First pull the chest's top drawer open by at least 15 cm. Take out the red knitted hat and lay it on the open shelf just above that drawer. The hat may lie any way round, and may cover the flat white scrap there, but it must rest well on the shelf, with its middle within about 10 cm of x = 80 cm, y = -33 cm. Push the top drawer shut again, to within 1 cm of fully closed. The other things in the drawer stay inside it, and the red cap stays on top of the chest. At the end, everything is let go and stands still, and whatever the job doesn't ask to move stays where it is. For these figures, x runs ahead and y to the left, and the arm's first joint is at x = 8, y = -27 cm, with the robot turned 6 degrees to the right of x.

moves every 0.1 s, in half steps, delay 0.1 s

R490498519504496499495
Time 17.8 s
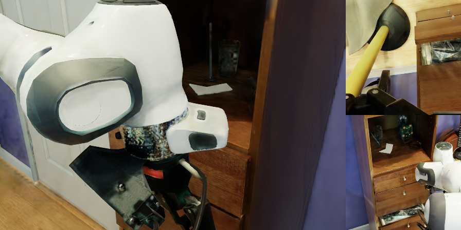C527 R499602343515599502439508579088e391491293

R479496540507494496495
R460490580513486493487
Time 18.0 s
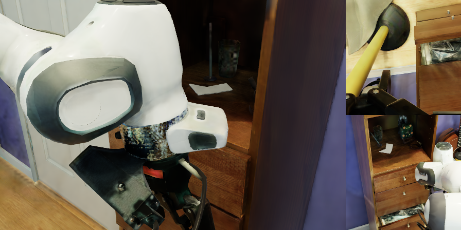C527 R499603344515599502439508579085e391491293

R443486611520482491491
R425480638526476487482
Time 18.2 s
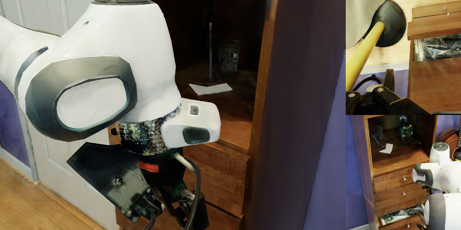C527 R497603350516599505436507577078e391491293

R414474651530474486489
R433474653528474487480
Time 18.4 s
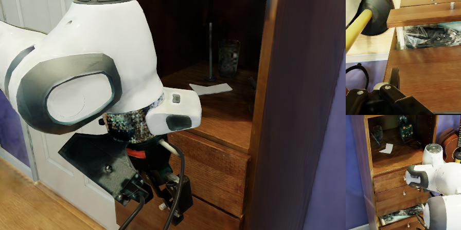C527 R492602361519598511432504573067e390491293

R457476649524478488489
R499482618516484492484
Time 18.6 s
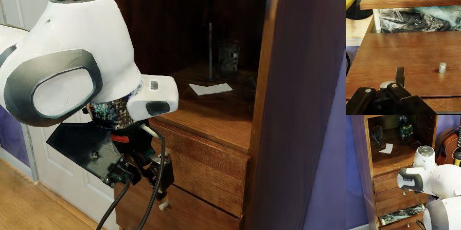C527 R486600374521596519427502569058e389491293

R534490595509492496494
R552496569506496499493
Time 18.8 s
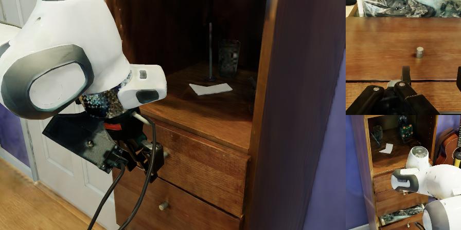C527 R484599382522595524425501566049e390491294

R557500556
R543502541
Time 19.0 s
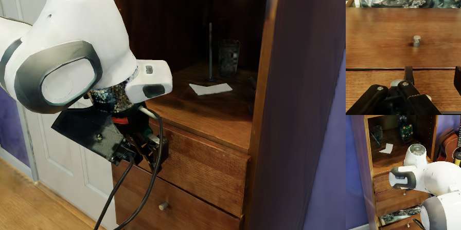C527 R486598386522594525425500566045e393491297

R530502528
R519498518
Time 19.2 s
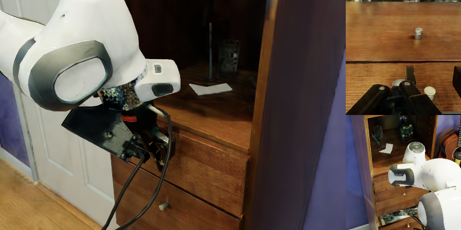C527 R489599388522594525425500566044e395491300

R512494514
R509492512
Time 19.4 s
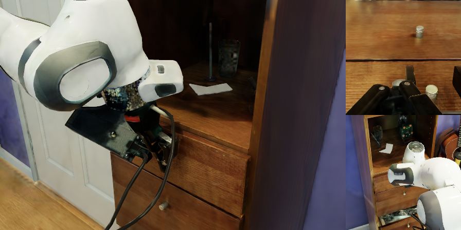C527 R490599389522595524425500566044e396491301

R509494512
R509496510
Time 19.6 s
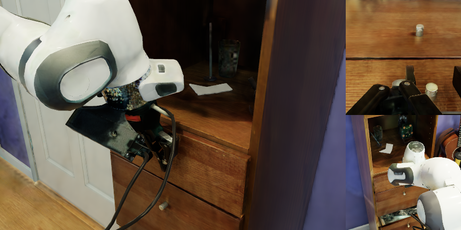C527 R490599390522594525425500566044e396491301

R506498507
R503500503
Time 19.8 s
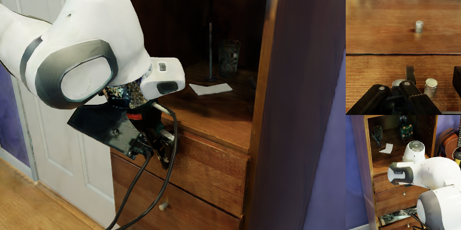C527 R491598390522594526424500565044e396491301

hold
hold
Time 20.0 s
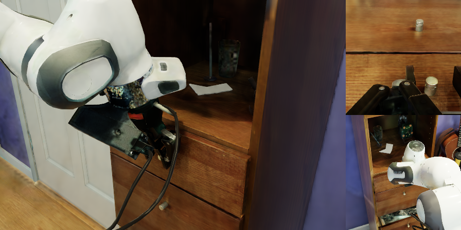C527 R491598391522594526424500565044e397491302

hold
hold
R500500498500500500460
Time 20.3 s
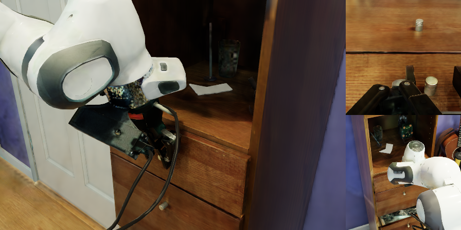C527 R491599391522594526424500565044e397491302

R500500498500500500460
R500500498500500500460
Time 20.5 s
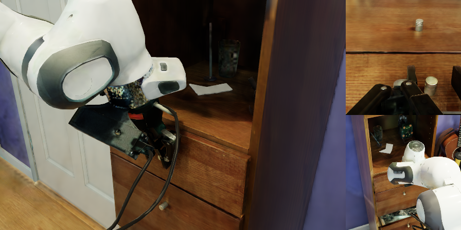C527 R491599391522594526424500565037e397491302

R500500498500500500469
R500500498500500500478
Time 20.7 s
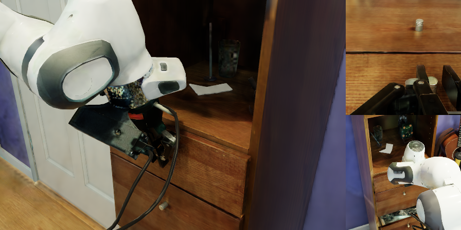C527 R491599391522594526424500565018e397491302

R500500500500500500487
R498500500500500500488
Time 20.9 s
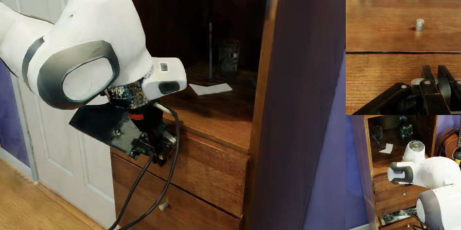C527 R491599391522594526424500565013e397491302

R498500500500500500488
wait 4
R486500485
R474500471
R450498442
R427498413
R402498382
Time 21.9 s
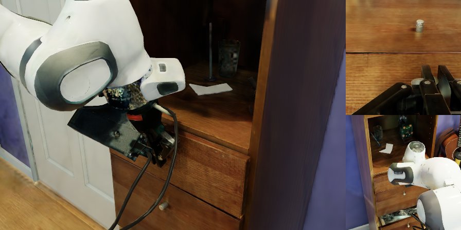C527 R490598389522594527424500565013e395491300

R385498362
R376496352
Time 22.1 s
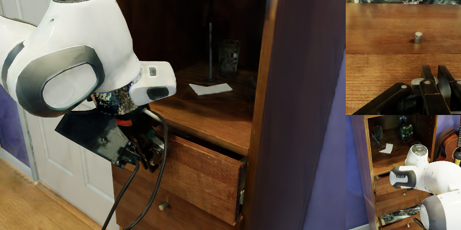C527 R486598384522594527424499565013e391491295

R373496346
R373496346
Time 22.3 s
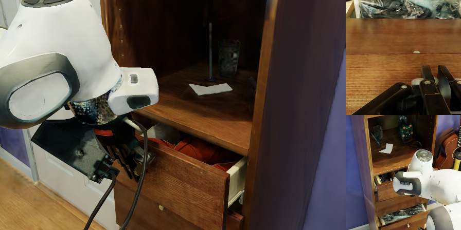C527 R479598376522594528424499565013e384491287

R375496346
R383496356
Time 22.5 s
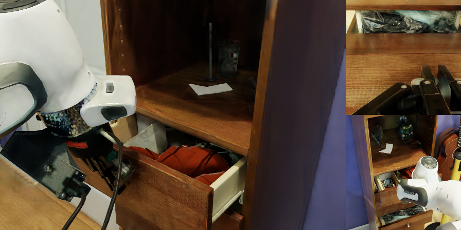C527 R471598367522594528424498565013e375493279

R392496366
R413496390
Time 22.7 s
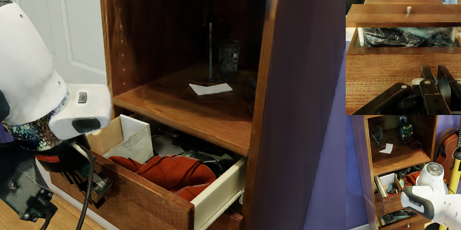C527 R464598359521594527424498565013e365498270

R430496410
R453496437
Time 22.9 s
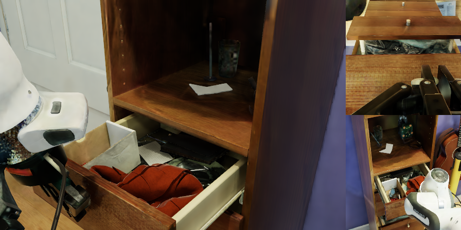C527 R458598352520594527424498565013e356504263

R471496460
R483498475497500497516
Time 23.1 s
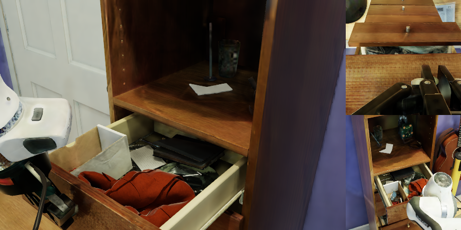C527 R455598348521594528424498565013e351508259

R491498482495500497516
R492498485495500497516
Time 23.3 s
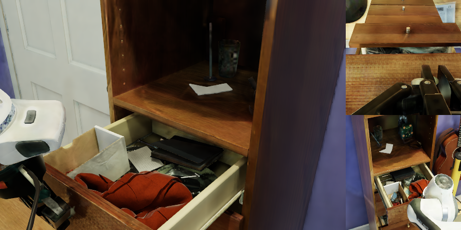C527 R455598348521594528424498565017e349510258

R494500483493500498507
R494502485
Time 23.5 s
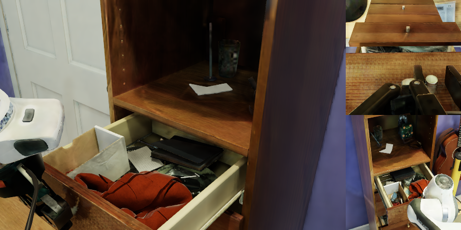C527 R454597347522594528424498565029e349510258

R497502486
R498502490
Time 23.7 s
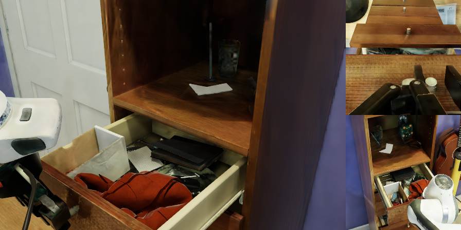C527 R454597347522594527423499564028e348511257

R500502494
R503502495
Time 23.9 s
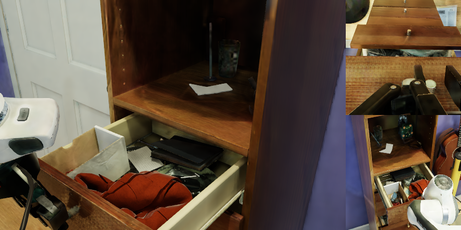C527 R453597346522594526423500564028e347512257

R503502497
R503500497
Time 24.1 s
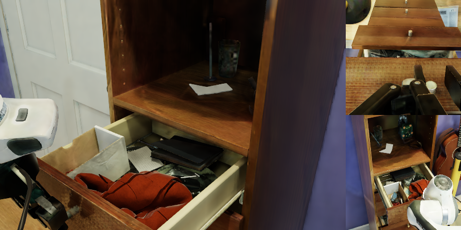C527 R453597346522594526423501564028e347512257

hold
hold
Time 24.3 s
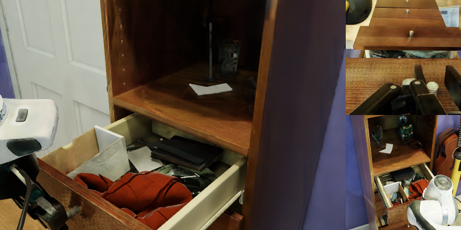C527 R453597345523594525424501565028e347512257

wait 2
R500482498500500502506
R497462495499500502506
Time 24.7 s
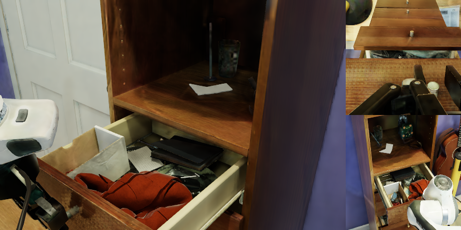C527 R453597345522594525424501565029e346512257

R492424485499500502516
R491390480499500502511
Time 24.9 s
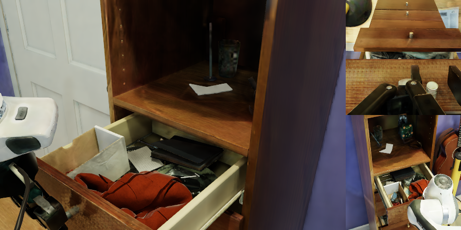C527 R453596345521595525424500565035e346513257

R504360484497500503526
R519344493493500506517
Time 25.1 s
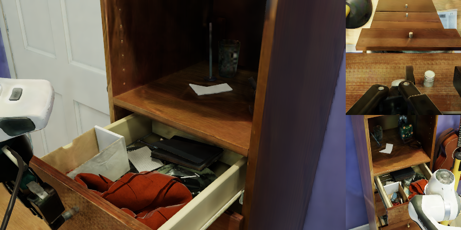C527 R452588343520595524424500565045e344515255

R563380528490500509526
R603424559486498512517
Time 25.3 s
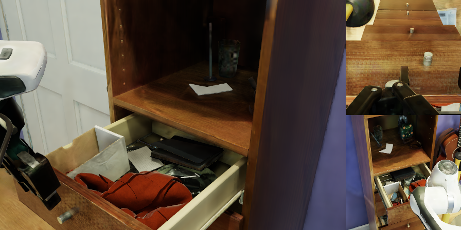C527 R452580342521595523424500565054e343517255

R635474588484498517516
R654506606480498519508
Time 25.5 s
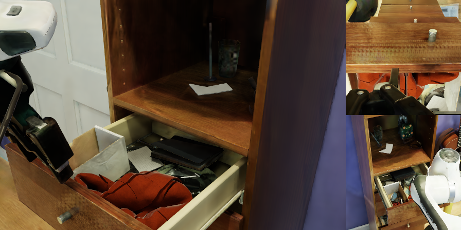C527 R459569344521595522425501566072e348510259

R668524619482496519516
R673532623484496517509
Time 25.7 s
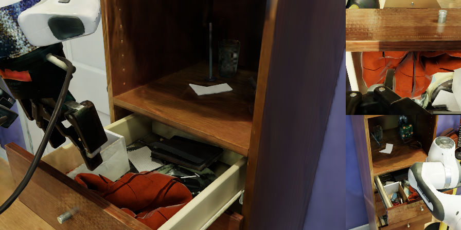C527 R467569349517597517425501566080e359501268

R647556609485496516507
R618574594487496516500
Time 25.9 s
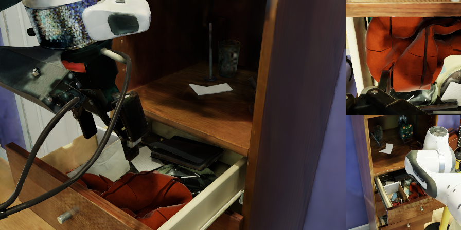C527 R478571356513598512425502566089e372494278

R582574572491496513500
R557564554494496510500
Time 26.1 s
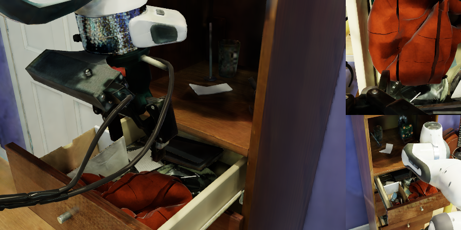C527 R485577362509599507425502566088e382491287

R537538540500496506500
R524516529
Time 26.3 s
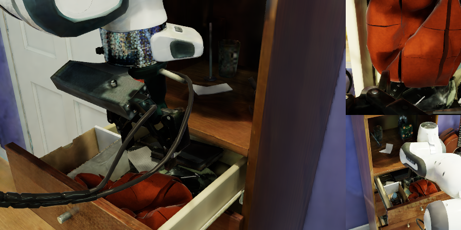C527 R488582364506600504425502566088e388491292

R518502524506498500500
R514498521506498500500
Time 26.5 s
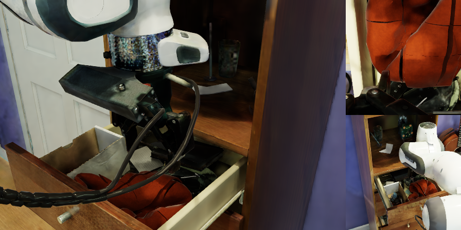C527 R489583365506600503425502566088e390491294

R511500520506498500500
R509502518506498500500
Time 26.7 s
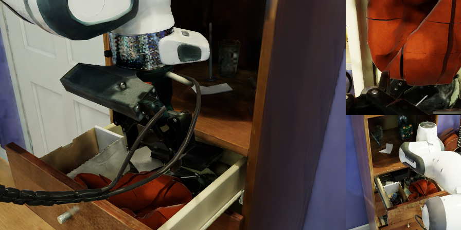C527 R490583365506600504425502566088e391491294

R509504518506498500500
R508504515
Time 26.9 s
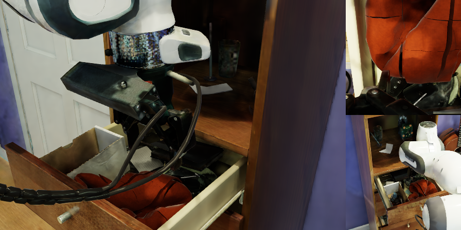C527 R490582366506600505425501566088e391491294

R506504509
R505502503
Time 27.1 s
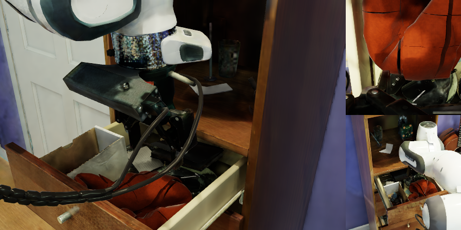C527 R490583367506600506425500566088e392491295

R502500501
hold
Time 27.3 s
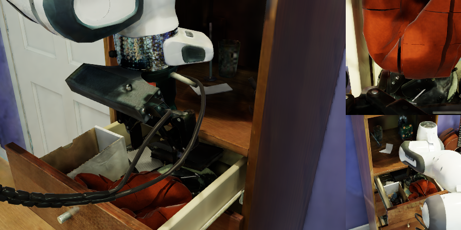C527 R491583367505600506424500565088e392491295

hold
hold
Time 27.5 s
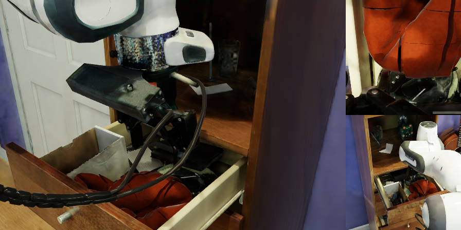C527 R491583368506600506424500565088e392491295

hold
R502516500
R505532503
R511556503
R514574505
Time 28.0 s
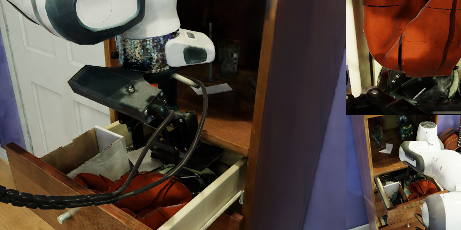C527 R492584368506600507424500565088e393491296

R509576502
R504570499
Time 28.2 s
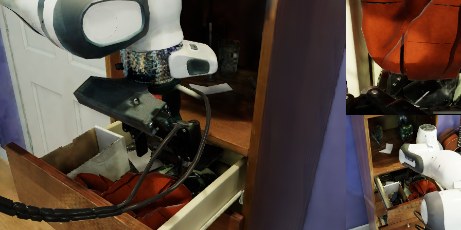C527 R493589369506600507424500565088e395491298

R499562496
R497556495
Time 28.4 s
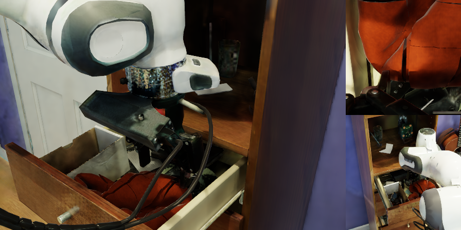C527 R494595369506600506424500565088e397491300

R495550495
R492546494
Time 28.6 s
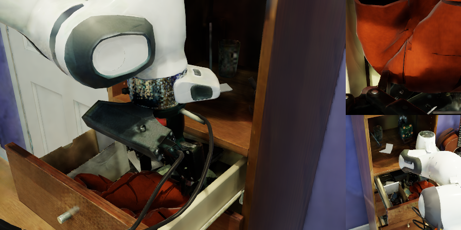C527 R494598369506600506424500565088e398492301

R492532494
R492520494
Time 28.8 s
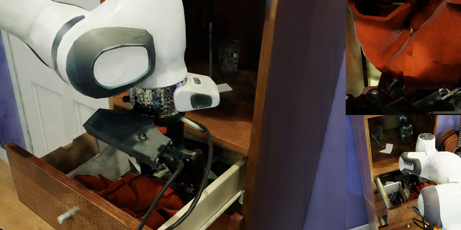C527 R494601369506600506424500565088e399492302

R492512494500498500460
R492508494500498500460
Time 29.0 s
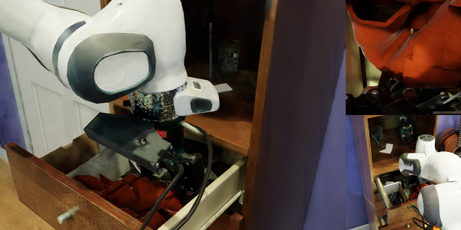C527 R494603369506600506424500565087e400492302

R492506494500500500460
R492504494500500500460
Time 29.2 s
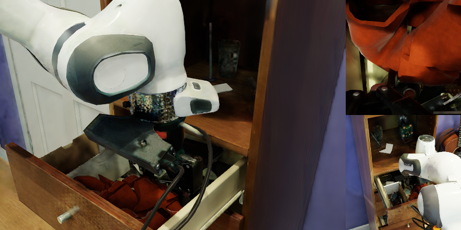C527 R494603369506600506424500565072e400492302

R493502496500500500460
R489508497499500502460
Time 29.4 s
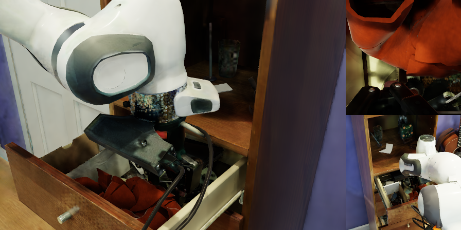C527 R495602369507600507424501565053e399492302

R487510497499500502460
R487512497499500502460
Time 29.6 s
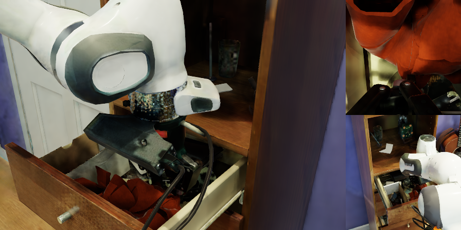C527 R495602369507600507424501565043e399492301

R487512499499500502460
R487512499499500502460
